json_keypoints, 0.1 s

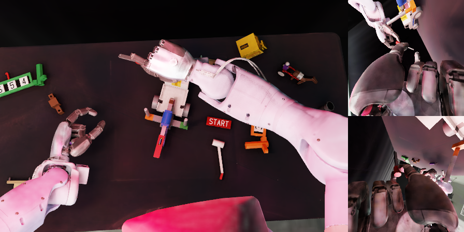R 563 79 169, 49 59 -64, -47 -44 -76, 15, tips -48 -77 197, -45 -100 196, -28 -75 101, -8 -76 93, 11 -84 84. L 431 218 103, 45 -83 -32, 76 54 -36, 31, tips -49 75 196, -47 115 195, -28 79 97, -7 80 91, 12 87 82. Camera 240 24 946, 20 -2 -98, -11 -99 0
{"right": {"points": [504.7, 7.6, 246.3, 571.3, 86.5, 182.6, 554.6, 70.9, 155.6], "thumb": [-48.5, -76.5, 196.5], "index": [-45.3, -99.9, 196.5], "middle": [-28.2, -74.6, 100.9], "ring": [-8.3, -75.7, 92.6], "little": [11.3, -83.9, 83.7]}, "left": {"points": [377.1, 318.6, 141.6, 450.0, 232.4, 93.6, 411.1, 204.5, 111.7], "thumb": [-49.1, 74.8, 195.8], "index": [-47.0, 115.0, 194.6], "middle": [-27.7, 78.8, 96.6], "ring": [-6.9, 80.2, 90.7], "little": [12.4, 86.7, 82.2]}}

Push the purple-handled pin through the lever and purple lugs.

{"right": {"points": [505.1, 7.7, 247.2, 568.2, 83.3, 177.9, 558.8, 74.5, 162.6], "index": [-45.2, -99.8, 196.5]}, "left": {"points": [377.0, 328.5, 141.9, 446.5, 242.2, 88.4, 401.9, 214.8, 102.2], "thumb": [-48.7, 75.6, 195.5], "index": [-46.9, 114.9, 194.6], "middle": [-27.8, 78.9, 96.4], "ring": [-6.9, 80.1, 90.8]}}
